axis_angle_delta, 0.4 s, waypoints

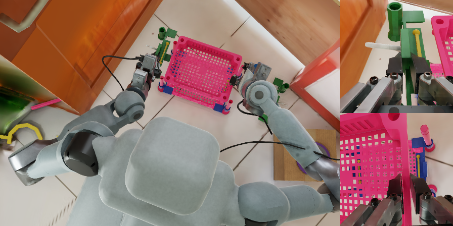R 435 -87 253, 31 28 -91, 3 -96 -29, 11. L 416 210 282, 82 2 -57, 3 -100 0, 10. Camera 1 -3 1792, 15 6 -99, 37 -93 0

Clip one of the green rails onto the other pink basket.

right position: 0.1 0.0 0.1; gripper: 0.0
left position: -0.4 -3.0 -0.6; rotation: -0.66 -0.75 -0.02 1.3; gripper: 0.0
